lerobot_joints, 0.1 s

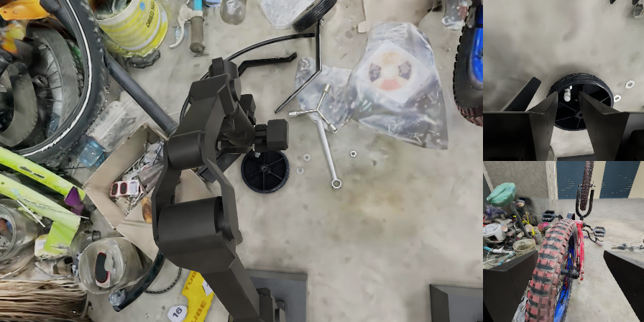R joints 0 67 89 -34 -1 1, 360 -187 548, 98 2 -21, 1 -100 -2, 86. L joints 10 125 78 -52 3 10, 340 244 47, -15 -8 -99, 2 -100 8, 27. Camera 179 96 743, 18 24 -95, 4 -97 -23
{"right_j1.pos": 0.2, "right_j2.pos": 67.4, "right_j3.pos": 89.4, "right_j4.pos": -33.8, "right_j5.pos": -1.0, "right_j6.pos": 0.8, "right_grip.pos": 100, "left_j1.pos": 10.4, "left_j2.pos": 125.2, "left_j3.pos": 78.1, "left_j4.pos": -52.0, "left_j5.pos": 3.2, "left_j6.pos": 9.9, "left_grip.pos": 31}

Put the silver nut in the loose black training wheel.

{"right_j1.pos": 0.2, "right_j2.pos": 67.4, "right_j3.pos": 89.4, "right_j4.pos": -33.8, "right_j5.pos": -1.0, "right_j6.pos": 0.8, "right_grip.pos": 100, "left_j1.pos": 10.6, "left_j2.pos": 124.1, "left_j3.pos": 79.5, "left_j4.pos": -54.4, "left_j5.pos": 3.2, "left_j6.pos": 10.0, "left_grip.pos": 31}
